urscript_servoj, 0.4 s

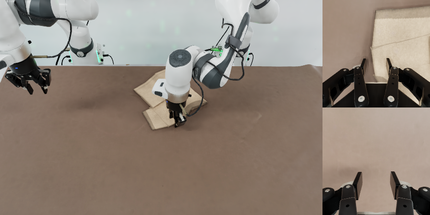R joints -7 -16 1 -130 0 115 -6, 467 -444 204, 0 0 -100, 4 -100 -1, 46. L joints -24 19 -19 -116 11 136 23, 474 48 14, 1 2 -100, -93 -37 -1, 46. Camera 1050 -41 877, -60 3 -80, 3 100 2
servoj([-0.1171, -0.2720, 0.0237, -2.2674, 0.0033, 2.0009, -0.1061]) # right
rq_move(120) # right
servoj([-0.4233, 0.3356, -0.3265, -2.0228, 0.1848, 2.3680, 0.3927]) # left
rq_move(120) # left

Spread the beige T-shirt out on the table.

rq_move(121) # right
servoj([-0.4222, 0.3281, -0.3298, -2.0050, 0.1760, 2.3411, 0.3989]) # left
rq_move(121) # left
